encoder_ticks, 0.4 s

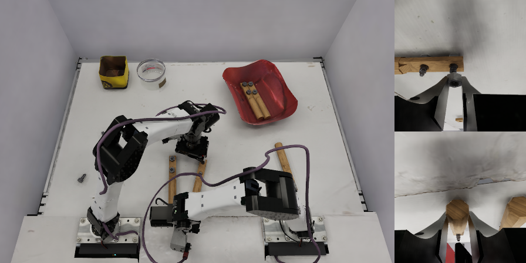R joints 87 117 72 -48 16 -74, 91 27 21, 26 -7 -96, 23 97 -1, 27. L joints -47 117 85 -58 1 -115, 244 -2 53, -2 1 -100, 95 -31 -2, 19. Camera -164 18 978, 49 0 -87, -1 -100 0
3041,3383,2864,1506,2229,1204,27,1518,3379,3019,1383,2061,740,19

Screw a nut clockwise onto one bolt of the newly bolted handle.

3039,3384,2859,1511,2226,1203,0,1511,3375,3019,1384,2058,740,0
